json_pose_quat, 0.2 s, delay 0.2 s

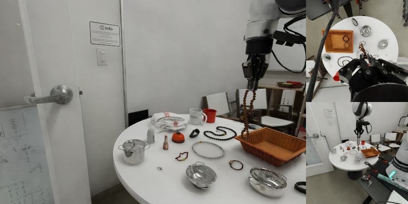R 502 -26 320, -2 2 -100, 36 93 1, 15. Camera 430 639 403, 61 -75 -25, -78 -63 1
{"arm": {"position": [0.502, -0.026, 0.320], "rotation": [0.013, -0.185, -0.983, -0.009], "gripper": 0.015}}

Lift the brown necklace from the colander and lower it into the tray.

{"arm": {"position": [0.468, -0.101, 0.324], "rotation": [-0.001, -0.184, -0.983, 0.001], "gripper": 0.000}}
